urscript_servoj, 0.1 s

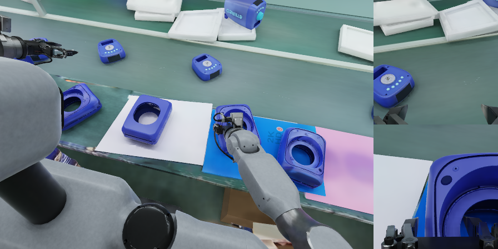R joints -158 -3 107 114 88 -27 9, 520 -325 56, 67 24 -70, 33 -95 -1, 56. L joints 51 31 -24 -115 -123 26 -4, 541 333 325, 80 -20 -57, -25 -97 0, 88. Camera -21 -282 860, 52 12 -84, 24 -97 1
servoj([-2.7510, -0.0463, 1.8751, 1.9810, 1.5392, -0.4652, 0.1547]) # right
rq_move(94) # right
servoj([0.8983, 0.5417, -0.4209, -2.0067, -2.1483, 0.4470, -0.0736]) # left
rq_move(0) # left

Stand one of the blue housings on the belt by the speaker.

servoj([-2.7560, -0.0525, 1.8706, 1.9723, 1.5351, -0.4569, 0.1525]) # right
rq_move(213) # right
